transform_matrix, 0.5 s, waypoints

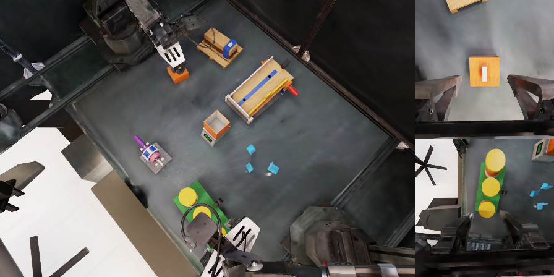R -209 -241 144, -5 33 -94, 99 11 -1, 62. L 55 245 77, 20 -5 -98, -21 -98 0, 68. Camera -187 -190 793, 19 22 -96, 74 -67 -1
right matrix: -0.105 0.993 -0.046 -0.209 0.936 0.115 0.333 -0.241 0.336 -0.008 -0.942 0.144; gripper: 0.062
left matrix: 0.956 -0.212 0.201 0.055 -0.206 -0.977 -0.048 0.245 0.207 0.005 -0.978 0.077; gripper: 0.068

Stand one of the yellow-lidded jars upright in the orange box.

right matrix: -0.106 0.993 -0.047 -0.209 0.934 0.116 0.338 -0.239 0.341 -0.008 -0.940 0.130
left matrix: 0.956 -0.211 0.203 0.056 -0.208 -0.977 -0.035 0.247 0.206 -0.009 -0.979 0.060; gripper: 0.028
